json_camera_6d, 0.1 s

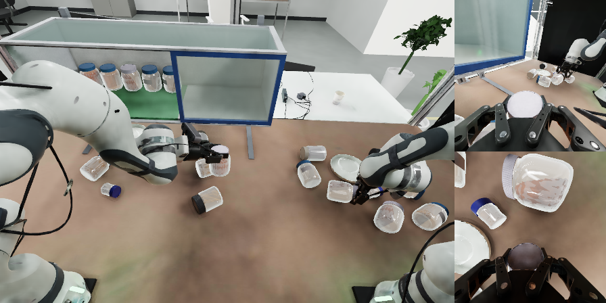R 540 189 917, -8 66 75, -43 65 -62, 72. L -18 -2 873, 86 0 51, 44 50 -74, 71. Camera 822, 3 -71 -71
{"right": {"position": [0.540, 0.189, 0.917], "rotation": [0.898, 0.374, -0.232, -0.432, 0.651, -0.625], "gripper": 0.072}, "left": {"position": [-0.018, -0.002, 0.873], "rotation": [0.258, -0.864, -0.433, 0.440, 0.504, -0.743], "gripper": 0.071}}

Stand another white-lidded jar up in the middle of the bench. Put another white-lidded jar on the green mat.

{"right": {"position": [0.538, 0.177, 0.913], "rotation": [0.899, 0.334, -0.284, -0.438, 0.650, -0.621], "gripper": 0.061}, "left": {"position": [-0.049, -0.034, 0.852], "rotation": [0.204, -0.899, -0.388, 0.468, 0.438, -0.768], "gripper": 0.061}}
